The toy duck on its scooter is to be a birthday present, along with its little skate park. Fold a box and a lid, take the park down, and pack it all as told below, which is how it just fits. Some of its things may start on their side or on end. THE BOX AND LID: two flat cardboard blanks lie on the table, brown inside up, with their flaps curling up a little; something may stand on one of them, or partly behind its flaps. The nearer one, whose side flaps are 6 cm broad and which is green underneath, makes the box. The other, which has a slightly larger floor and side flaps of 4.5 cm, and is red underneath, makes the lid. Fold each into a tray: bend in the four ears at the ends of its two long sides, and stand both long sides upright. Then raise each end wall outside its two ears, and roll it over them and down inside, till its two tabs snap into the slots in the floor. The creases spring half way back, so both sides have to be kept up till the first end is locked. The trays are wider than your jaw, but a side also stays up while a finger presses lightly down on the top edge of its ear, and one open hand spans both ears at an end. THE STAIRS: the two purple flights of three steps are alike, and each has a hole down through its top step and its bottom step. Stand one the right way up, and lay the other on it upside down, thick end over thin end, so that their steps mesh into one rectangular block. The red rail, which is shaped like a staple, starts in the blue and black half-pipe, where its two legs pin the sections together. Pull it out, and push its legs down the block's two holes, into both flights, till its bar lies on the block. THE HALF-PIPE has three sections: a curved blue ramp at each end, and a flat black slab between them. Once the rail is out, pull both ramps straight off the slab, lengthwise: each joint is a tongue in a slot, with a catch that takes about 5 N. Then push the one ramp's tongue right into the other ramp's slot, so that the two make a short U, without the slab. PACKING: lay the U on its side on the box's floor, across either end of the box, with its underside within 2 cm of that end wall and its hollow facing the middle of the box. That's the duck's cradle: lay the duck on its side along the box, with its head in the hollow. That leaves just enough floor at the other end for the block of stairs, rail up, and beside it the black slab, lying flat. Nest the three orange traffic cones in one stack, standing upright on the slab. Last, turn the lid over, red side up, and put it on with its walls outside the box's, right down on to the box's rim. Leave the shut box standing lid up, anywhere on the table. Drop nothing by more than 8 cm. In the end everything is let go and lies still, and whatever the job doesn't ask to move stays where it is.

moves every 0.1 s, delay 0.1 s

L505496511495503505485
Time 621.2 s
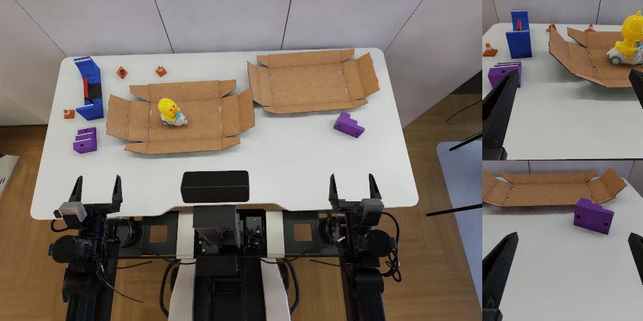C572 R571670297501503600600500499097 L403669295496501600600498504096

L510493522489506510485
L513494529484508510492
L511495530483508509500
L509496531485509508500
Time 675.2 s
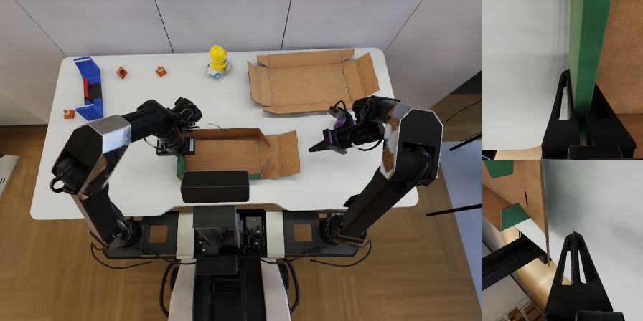C572 R550690322430571495571570502000 L450698319501600499600499504009

R502498505503501499500
R502497505504500500500
R501498504
R501498503
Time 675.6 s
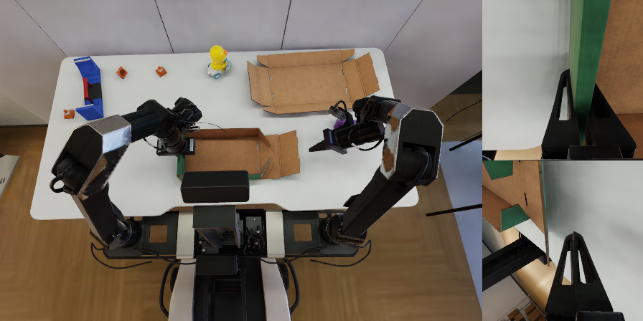C572 R550690322430571496571570502000 L450698319501600499600499504009

R501499502
hold
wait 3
R490506498
R480511496500501500500
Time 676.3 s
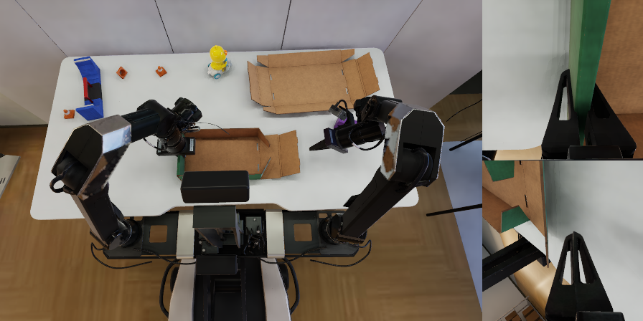C572 R550690323430571498571570503000 L450698319501600499600499504009

R476513492
R479513491
R485510493
R489507493
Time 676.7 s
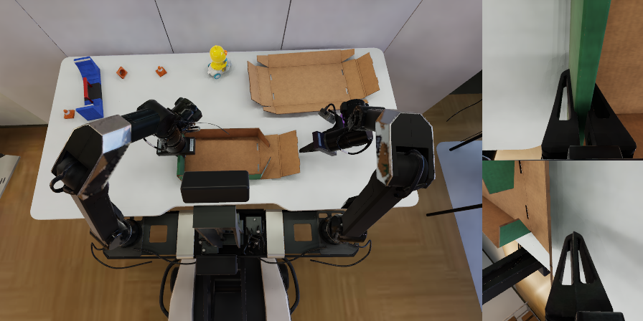C572 R543695322430571499571570503000 L450698319501600499600499504009

R490497495
R489489496
R488480498500500500514
R487475499500500500506
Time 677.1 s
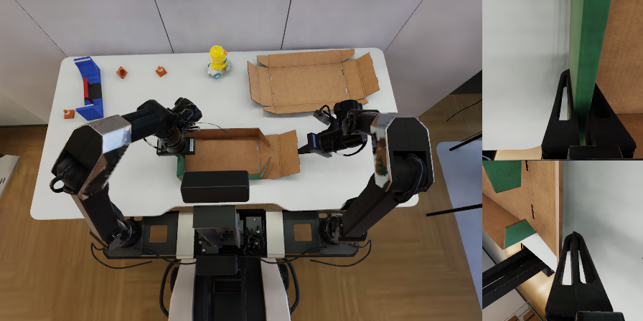C572 R539693321430571499571570502002 L450698319501600499600499504009

R488477499501499502511
R489482499501499504508
R487488499500500505519
R484491499500500505514
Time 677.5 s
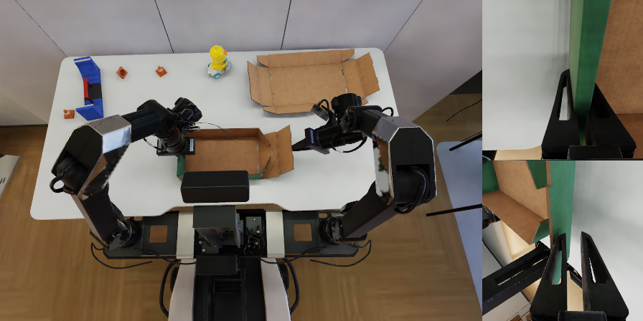C572 R535685321427569499569573502017 L450698319501600499600499504009

R480496499500499505521
R479501498500499505515
R478506496499498504521
R478508495499498504514
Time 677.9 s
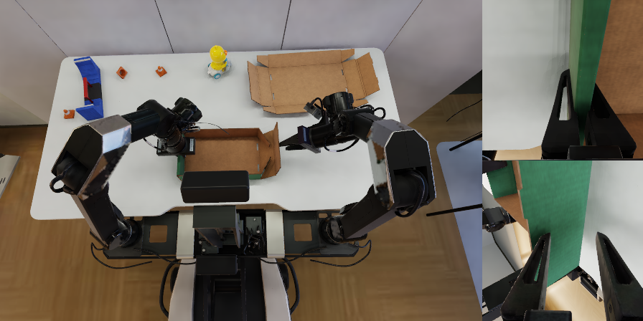C572 R528683322423563500563577502043 L450698319501600499600499504009

R478510496499499505519
R479513496499499505513
R476510495499499501506
R472507494
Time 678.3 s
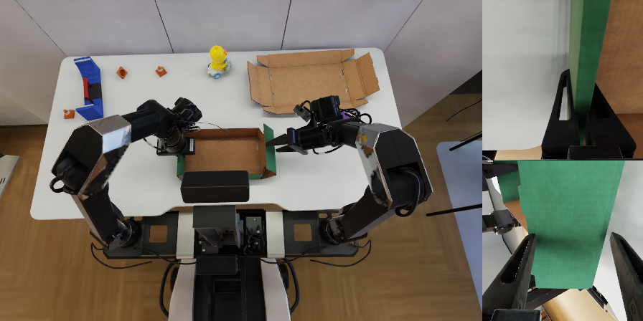C572 R519686322419558501558581502065 L450698319501600499600499504009

R471504495499498495489
R471502495499497493489
R479500497500497493492
R488500497500498494500
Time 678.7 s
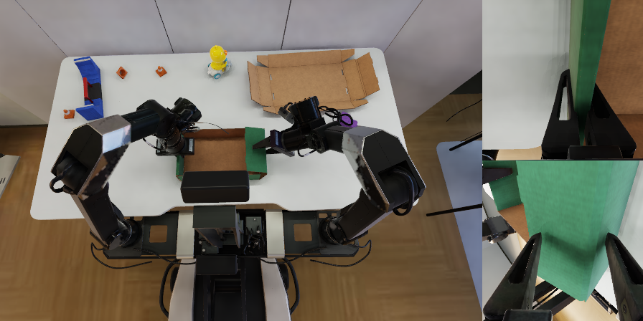C572 R510687321423564500564577501055 L449699319500600499600500504009

R494502498500499488500
R494503498500499483500
R492502498499499481500
R493502498499499481500
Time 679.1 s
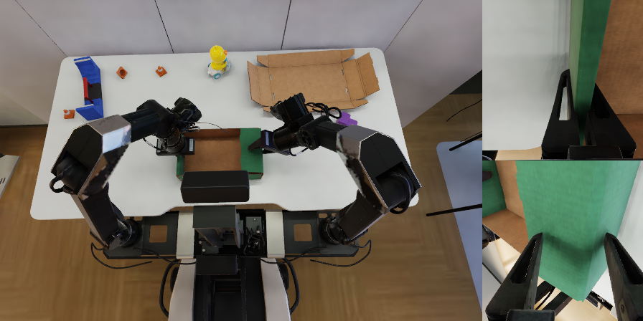C572 R508688321437578501578563502053 L449699319500600499600500504009

R493502498499498481500
R494503498499498481500
R495503499499499481500
R496503499499499481500
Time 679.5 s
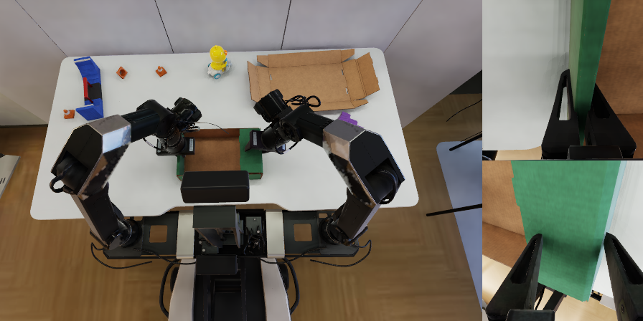C572 R507689321461592500592539503053 L449699319501600499600499504009

R496505499500499480500
R495507499500499480500
R498512498499499481489
R501516498499499483489
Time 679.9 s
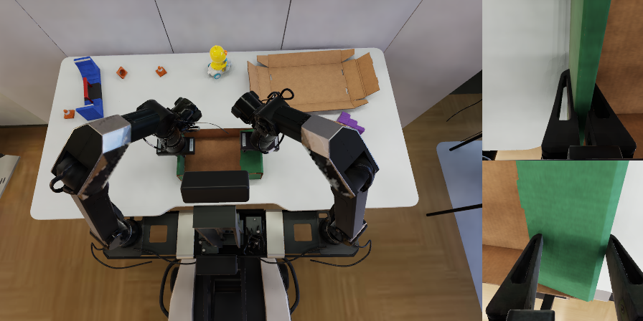C572 R507690321487599502599513503051 L449699319501600500600499504009

R503518498499499489486
R503517498499499495491
R504515498499500498495
R503514498
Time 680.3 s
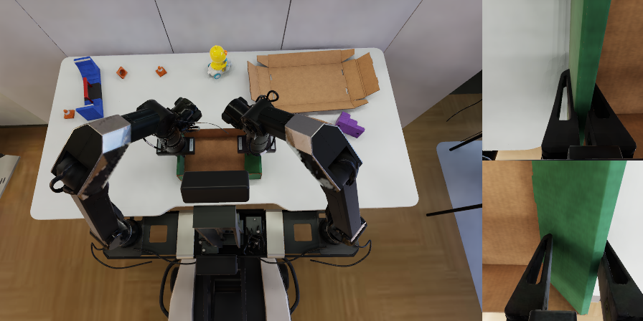C572 R508695321499600502600501503036 L449698320500600500600500504009

R504513498
R503510498
R505506498498500498465
R506503498499500498465
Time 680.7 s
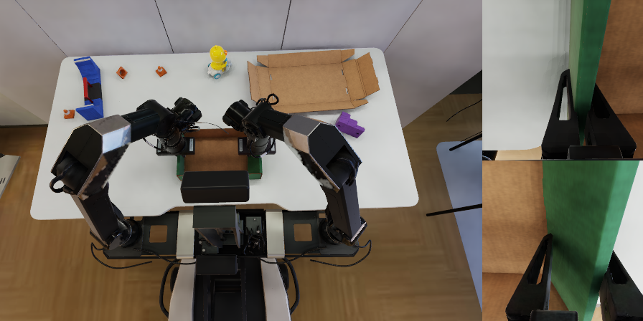C572 R509698321500600502600500503029 L449698319500600499600500504009

R504502499499500499479
R502502499500500500493 L503500501
R502502499500500500493 L503500501
R501502499500500500493 L502500501
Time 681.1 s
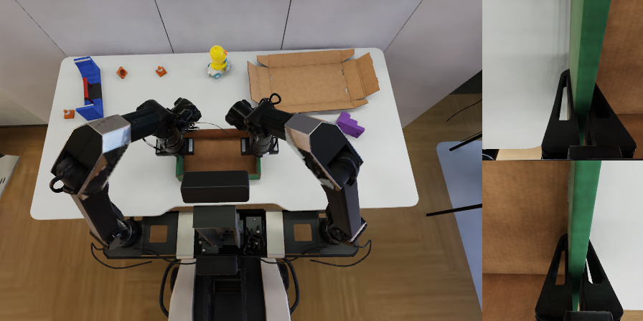C572 R511698320501600501600499504009 L449699319500600499600500504009

R499501499
R499499499
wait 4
R499500510 L500500510
R499500521 L500500520
R498502526 L500500525501499500492
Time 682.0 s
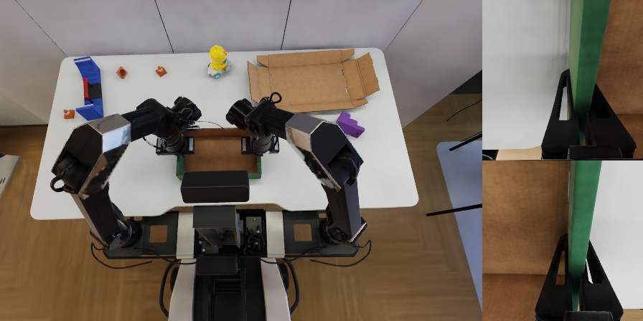C572 R511697322502600501600498504009 L449698321500600499600500504009

R499503522 L500501522
R498502518500500501493 L499501518
R498501511 L499500511
R498501509 L499501508
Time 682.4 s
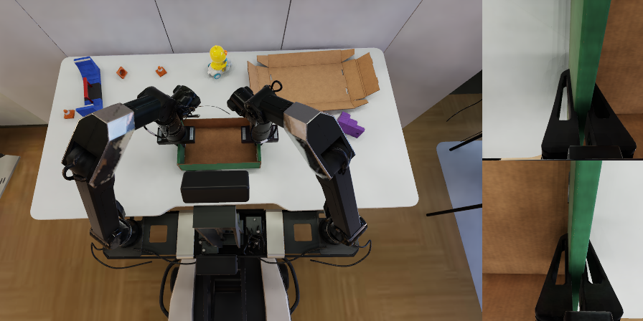C572 R511698330502600501600498504009 L449698329500600500600500504009

R499501508 L500501508500499501492
R499502509 L500500509
R499502509499500500492 L500500509
R498502509 L499501508
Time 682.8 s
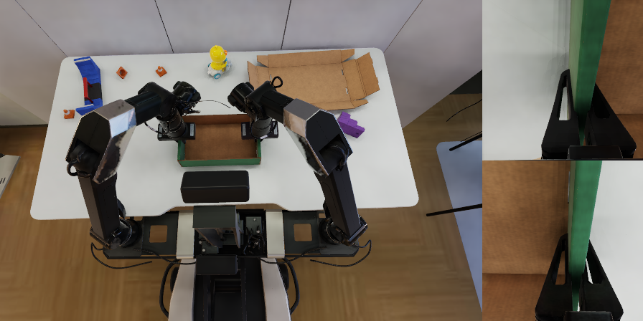C572 R511697333502600501600498505009 L449698331500600500600500505009

R498502508 L499501508
R498501506 L499500507
R499501504 L500500504
R499502502
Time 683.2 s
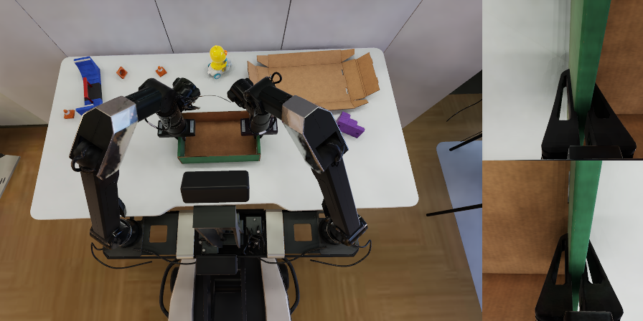C572 R511697336502600501600498505009 L449698334500600500600500505009

R499502500
R499502500
R499502500
R499502500
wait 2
R499501500500500501523 L500500500500500500522
R499500500500500501523 L500500500500500500522
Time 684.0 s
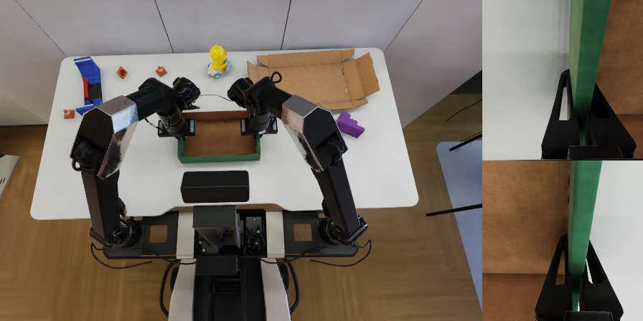C572 R510698336501600501600499505011 L449699334500600500600500505011

R501500500500499499516 L499500499500500500516
R503499499 L496501497
R502500500 L496501498
L497500498
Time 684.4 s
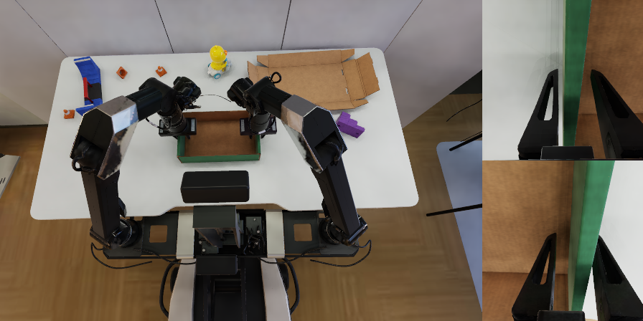C572 R510698336500600500600500505030 L450698335501600501600499505029

L498500499
hold
hold
R500484500 L499478499
R500469500 L500456500
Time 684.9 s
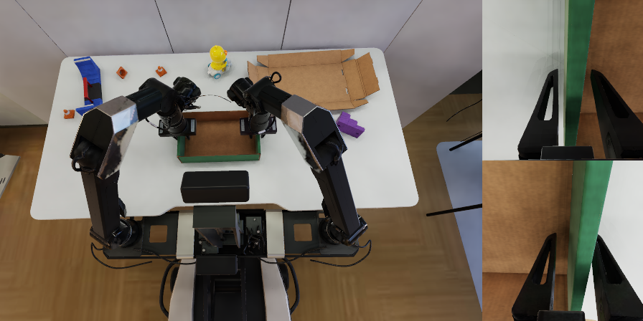C572 R510697336501600500600499505030 L449697334500600499600500505029

R499461502 L496448500504502495500
R499460502 L489453496507504491500
R510476509501495500539 L476467488508503490500
R521493516501490499539 L471477484509502489500
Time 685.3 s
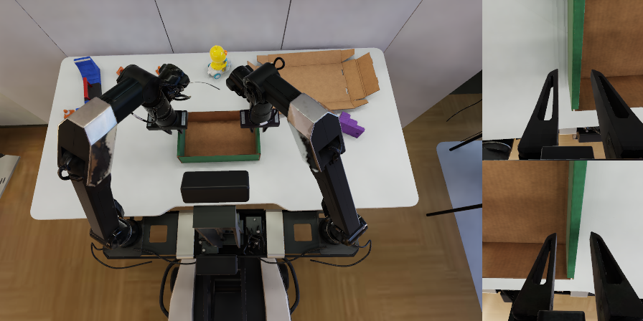C572 R510683336501600501600499508037 L446681332506600504600494501029

R528502518500490498525 L469483482509501490500
R530502515499490497507 L469483483510500491500
R531501513499489497500 L469483482511499492500
R530501512499490498500 L470484483512499492500
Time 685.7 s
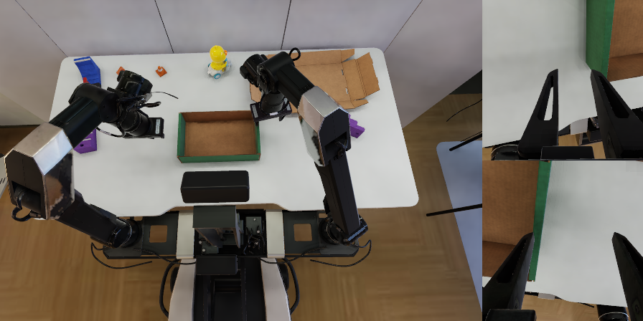C572 R520682343503600502597496526069 L435676326518597515598482497029

R532501511499490498500 L470484483513498493500
R533501510499488498500 L469484483514496495500
R531500509499490498500 L472485484513496496500
R533500508498490498500 L472485484513494497500
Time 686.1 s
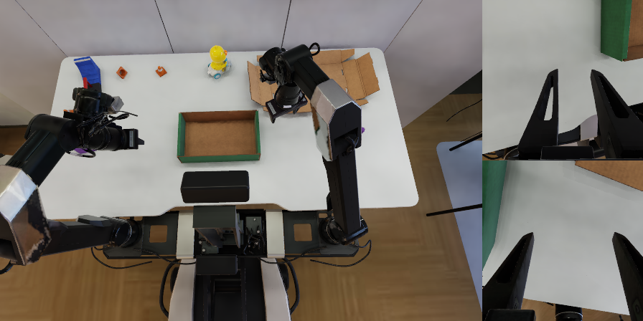C572 R531683347506600501590494543069 L424670319525592530597475495029

R536500508498487497500 L470485484514492498500
R530500506498491498500 L476487486512493498500
R530500504498491498500 L477488487512492500500
R535500503497487498500 L475488487513491502500
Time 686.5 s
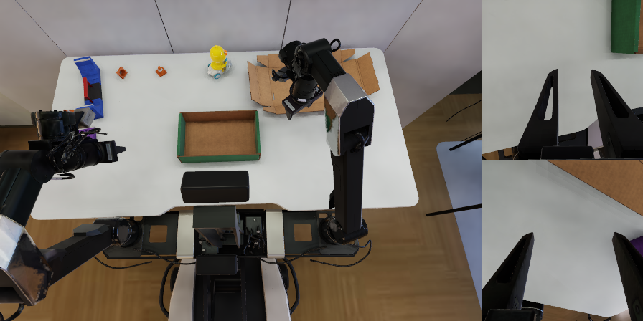C572 R543683351509600501581492559069 L414666313524585546596474499029

R531500502497491498500 L480490489510492501500
R531500501497491499500 L490493495506495500500
R534500500496487499500 L497497499
R530500500497492499500
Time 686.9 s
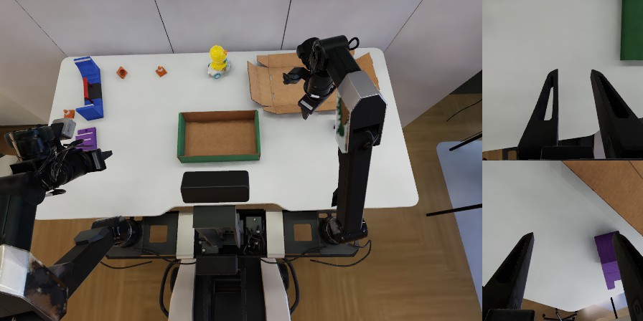C572 R554683353511599499567493574069 L408663309518580557597475504029

R530500498497492499500
R528500497497489499500
R529500497497492499500
R518500497498496499500
